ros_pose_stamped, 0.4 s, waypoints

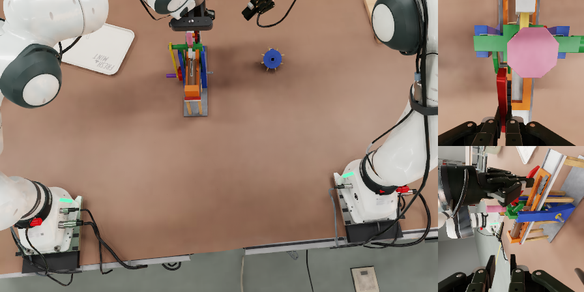R 484 -168 300, -47 77 -42, 23 -35 -91, 23. L 535 -7 193, 14 -1 -99, 6 100 0, 8. Camera -210 -24 1088, 33 -2 -94, -9 -100 -1
right_pose: {position: {x: 0.4841, y: -0.1675, z: 0.3004}, orientation: {x: -0.810, y: -0.235, z: 0.141, w: 0.518}}
right_gripper: {position: 0.0233}
left_pose: {position: {x: 0.5349, y: -0.0065, z: 0.1934}, orientation: {x: 0.029, y: 0.997, z: -0.004, w: 0.072}}
left_gripper: {position: 0.0084}

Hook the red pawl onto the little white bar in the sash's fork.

right_pose: {position: {x: 0.4841, y: -0.1673, z: 0.3002}, orientation: {x: -0.810, y: -0.235, z: 0.141, w: 0.518}}
right_gripper: {position: 0.0227}
left_pose: {position: {x: 0.5310, y: -0.0062, z: 0.1882}, orientation: {x: 0.032, y: 0.997, z: -0.006, w: 0.069}}
left_gripper: {position: 0.0004}
